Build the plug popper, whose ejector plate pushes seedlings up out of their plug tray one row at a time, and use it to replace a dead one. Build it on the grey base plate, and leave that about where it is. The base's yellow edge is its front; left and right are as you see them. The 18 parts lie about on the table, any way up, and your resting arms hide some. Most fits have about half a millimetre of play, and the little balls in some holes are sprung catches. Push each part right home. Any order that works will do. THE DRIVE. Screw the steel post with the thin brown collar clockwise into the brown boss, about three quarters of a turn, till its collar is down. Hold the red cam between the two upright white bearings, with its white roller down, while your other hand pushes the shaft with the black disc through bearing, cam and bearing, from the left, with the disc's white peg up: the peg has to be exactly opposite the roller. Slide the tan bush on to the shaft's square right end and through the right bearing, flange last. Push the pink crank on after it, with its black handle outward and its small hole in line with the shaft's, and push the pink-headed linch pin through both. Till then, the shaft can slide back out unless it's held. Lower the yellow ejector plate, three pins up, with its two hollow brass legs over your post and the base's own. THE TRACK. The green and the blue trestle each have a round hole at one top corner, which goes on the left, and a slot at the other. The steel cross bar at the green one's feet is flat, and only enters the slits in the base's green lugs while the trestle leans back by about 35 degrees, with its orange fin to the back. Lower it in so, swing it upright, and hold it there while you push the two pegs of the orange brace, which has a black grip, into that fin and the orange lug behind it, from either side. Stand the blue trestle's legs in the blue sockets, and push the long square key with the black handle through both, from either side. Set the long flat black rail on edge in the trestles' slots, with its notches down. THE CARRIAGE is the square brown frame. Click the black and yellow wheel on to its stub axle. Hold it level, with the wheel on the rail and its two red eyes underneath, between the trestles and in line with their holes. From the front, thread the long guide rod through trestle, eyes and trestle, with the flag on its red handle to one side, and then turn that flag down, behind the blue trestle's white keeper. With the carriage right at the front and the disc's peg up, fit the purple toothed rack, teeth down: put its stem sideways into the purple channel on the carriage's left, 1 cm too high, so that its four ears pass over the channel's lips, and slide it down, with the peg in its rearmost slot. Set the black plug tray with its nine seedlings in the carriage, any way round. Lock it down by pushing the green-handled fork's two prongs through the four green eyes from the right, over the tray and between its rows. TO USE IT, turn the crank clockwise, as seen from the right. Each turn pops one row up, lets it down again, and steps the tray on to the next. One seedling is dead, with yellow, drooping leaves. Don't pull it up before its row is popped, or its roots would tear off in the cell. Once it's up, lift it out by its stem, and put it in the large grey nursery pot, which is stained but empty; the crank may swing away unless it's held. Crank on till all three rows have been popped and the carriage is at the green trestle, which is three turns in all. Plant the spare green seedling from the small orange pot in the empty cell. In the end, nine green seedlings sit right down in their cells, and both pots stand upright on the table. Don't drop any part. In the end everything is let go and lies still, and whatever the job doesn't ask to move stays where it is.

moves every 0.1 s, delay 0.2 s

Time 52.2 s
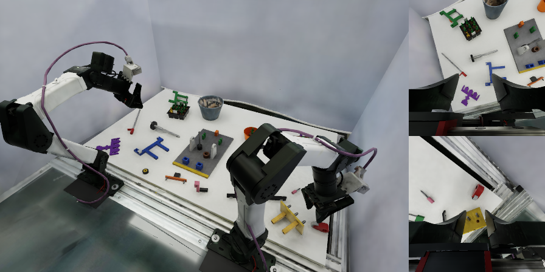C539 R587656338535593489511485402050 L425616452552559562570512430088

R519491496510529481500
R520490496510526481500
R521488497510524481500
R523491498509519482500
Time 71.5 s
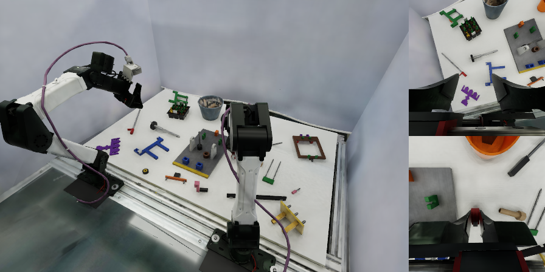C539 R535671424524586545589500454028 L425616452552559562570512430088

hold
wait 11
R500493495498501500500 L512509497494503502500
R500486491496501500500 L524519495487507505500
R500484490496501500500 L525520494486507505500
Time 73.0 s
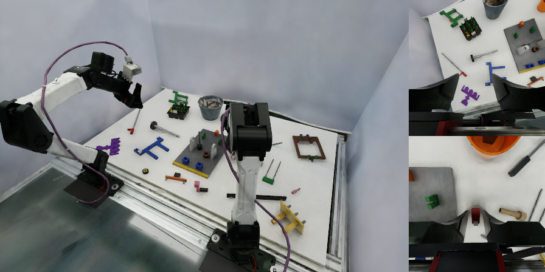C539 R535671424524586546589500454039 L426616452552559561570512430088

R499476488496501500500 L529518494485506506500
R499467490 L529517493485505507500
R499464492500501499500 L530509493488505506500
R500458489500499500500 L536508493488505507500
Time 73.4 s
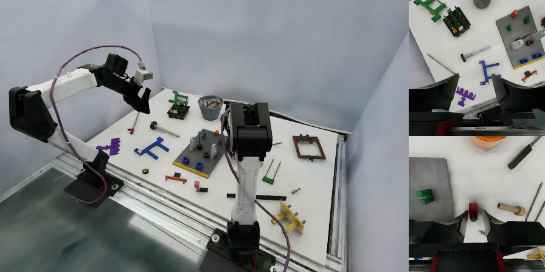C539 R534670420524588540589497454039 L434623450553570547563504422088

R500456486500498500500 L535510492488503508500
R501455482499496501500 L538509491488503509500
R503453480500492502500 L539507490490501508500
R504454479500489504500 L538506490491499508500
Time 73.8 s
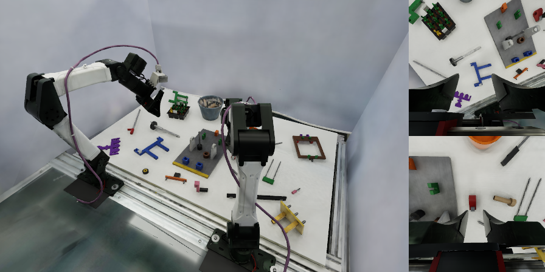C539 R534661417523588541589498454039 L447626448552578533555499417088

R506456478500487504500 L538504489493498508500
R508466483500490504500 L525502492495497507500
R514471481500489504500 L525501492496496506500
R518475477500488505500 L526500491497494506500
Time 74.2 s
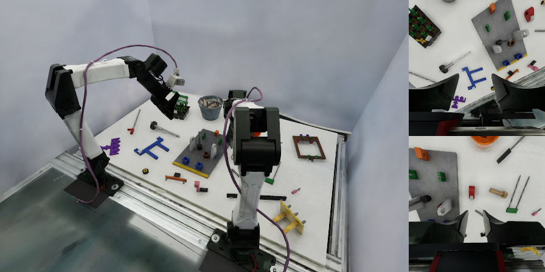C539 R534650412517588544592501461039 L462628445548584525551495414088

R524474472500487506500 L535499490497494506500
R519479475500489505500 L528500491498495505500
R516480473501487505500 L527501490498494505462
R513482471501485505500 L525499491499492505462
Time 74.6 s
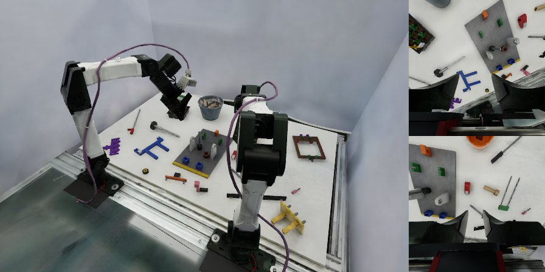C539 R540642407511588546594505467039 L473628442545586523552495415088

R515480467502484505500 L534496490501491504472
R514483471502487504500 L528498490501493503500
R510481472504486503500 L526500488501491503500
R507482471506485504500 L525499490502489502500
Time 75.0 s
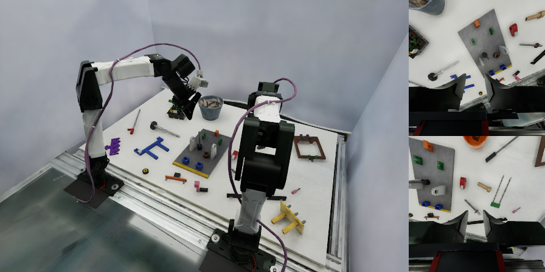C539 R546636400505586550597509475039 L484628439543587523555495417050

R510479466507484504500 L533496490503487501500
R508482472506487503500 L527497491503489501500
R504480474508486502500 L527498488503488500500
R500481474509486501500 L525498489504486499500
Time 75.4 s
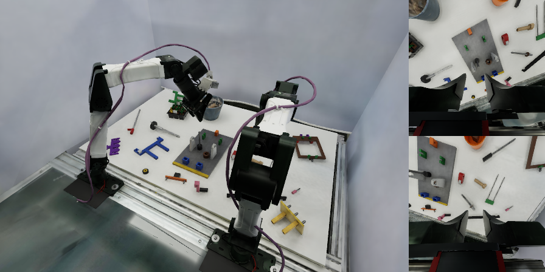C539 R552630392499583556598512484039 L495627435542587527560496420050

R502478471511486501500 L532496487505485497500
R501481474510488500500 L526497490505487497500
R497480477511488499500 L527499489505486496500
R494482478511487499500 L527499490505484494500
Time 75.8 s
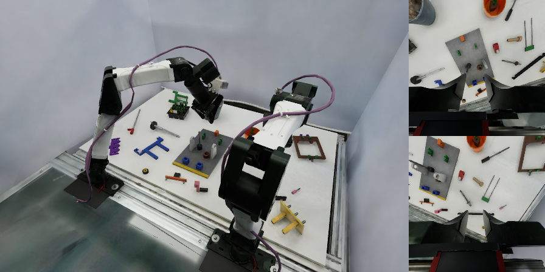C539 R555623385496577564599511493039 L506626429543584533566495425050

R495482475512488498500 L535496489507483492500
R495484480510489499500 L528497491506485493500
R491483482511488497500 L530500489507485492500
R490483483512488496500 L529503491507483490500
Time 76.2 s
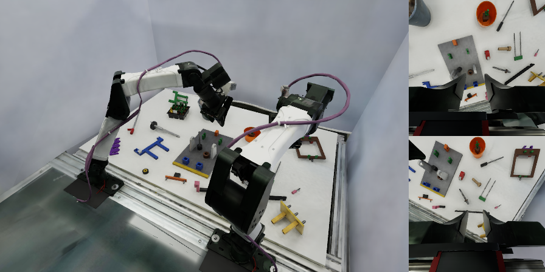C539 R557617378496570571600506500039 L516626424544580540573493432050

R491481481513489495500 L534502492508482488500
R489479480515489494500 L535511490509483488500
R486479482515489493500 L533518490509484489500
R485481485514489493500 L528523492509485491500
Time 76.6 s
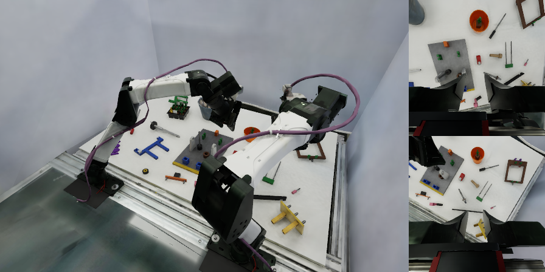C539 R558611372497562578600498505039 L525628418546575547580489440050

R484483488513489493500 L519531497509487495500
R484483490513490493500 L511539500509489499500
R484484491513491493500 L504545502509491502500
R486488493511492495500 L501536503508492502500
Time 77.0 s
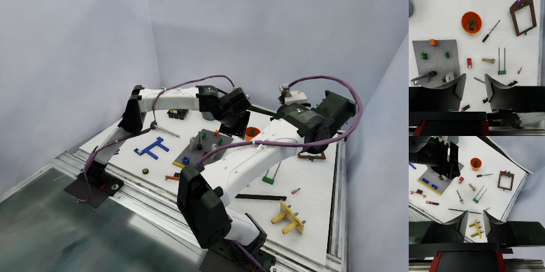C539 R556605367500552585598485509039 L533636413546570555584487447050

R486486493511493493500 L499537505507494504500
R487485493511494492500 L496538506506495505500
R488487494510495493500 L494533507506496505500
R492490491507500492500 L492533512505496505500
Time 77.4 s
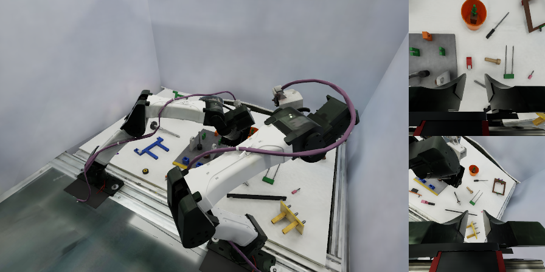C539 R555601364503544590596473510039 L534648412541569559586491450050

R496493489504504492500 L493529515505496505500
R495499491500506494500 L495519515505496503500
R493505496496506496500 L496512512505496502500
R488505502496505498500 L495507512505496502500
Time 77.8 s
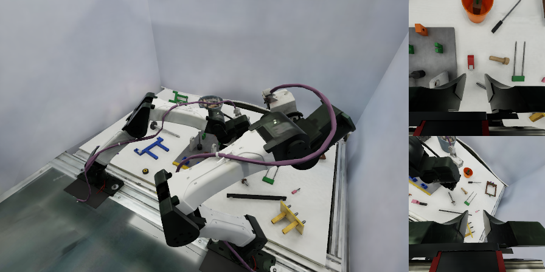C539 R553597360512538592592460505039 L533657412538570560587495451050

R486501505497505499500 L494505512505496502500
R490492505502508499500 L494505512505496503500
R496486506507511499500 L494505512505496503500
R502485510511512500500 L494505512505496503500
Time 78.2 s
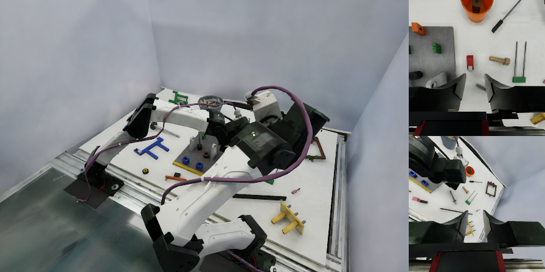C539 R546597360512540591589455508039 L534658412538570560587495451050

R505484515514512501500 L494504511504497503500
R505492516511509502500 L494502511504497502500
R504498516507506503500 L494501511504497502500
R503501513504505502500 L494502511504497502500
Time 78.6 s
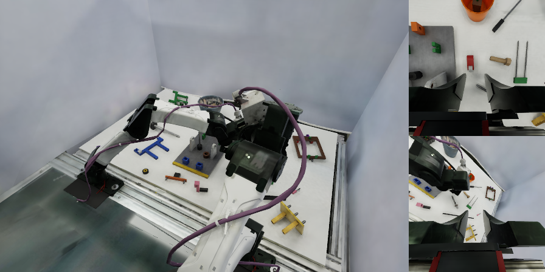C539 R540595363512533594588453505039 L533659412538570561587496451050

R501502511503503502500 L494501511504497502500
R498502510503501501500 L494502511504496502500
R500501508503501501500 L494502511504497502500
R500500507502500501500 L494502511504497502500
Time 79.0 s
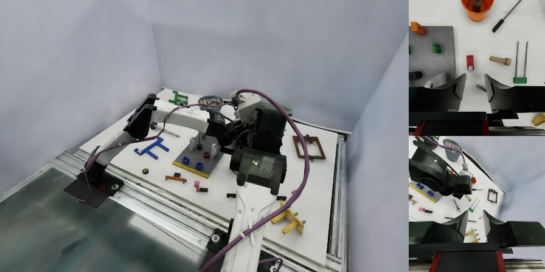C539 R538598367511531594589455505039 L534659412538570561587495451050

R499499507 L494502511504497502500
R497499507502499501500 L493502511504497502500
R496499507502497500500 L493502511504497502500
R497498506502498500500 L494501510504497502500
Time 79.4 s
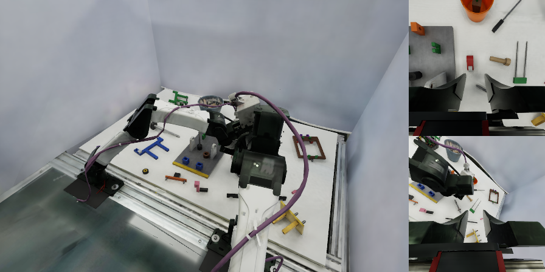C539 R537599368509531595590456506039 L534659412538570561587495451050

R499495505 L495499510504497502500
R500495505 L496498509504497501500
R500495504 L496498509503497501500
R501495504 L496499509503497501500
